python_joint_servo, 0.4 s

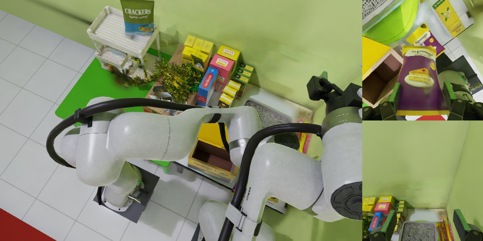R joints 0 -61 -4 -130 0 134 -2, 370 -290 741, 91 0 -42, 0 -100 0, 91. L joints -20 -3 -44 -118 -2 118 -26, 231 -252 299, 2 -4 -100, -59 -81 1, 72. Camera -68 -78 1239, 35 17 -92, 43 -90 0
right.servo_j([0.009, -1.071, -0.076, -2.267, -0.004, 2.335, -0.031])
right.gripper.move(0.091)
left.servo_j([-0.354, -0.045, -0.775, -2.051, -0.027, 2.058, -0.454])
left.gripper.move(0.072)

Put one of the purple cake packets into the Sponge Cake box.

left.servo_j([-0.389, -0.298, -0.622, -2.280, -0.221, 2.098, 0.177])
left.gripper.move(0.071)
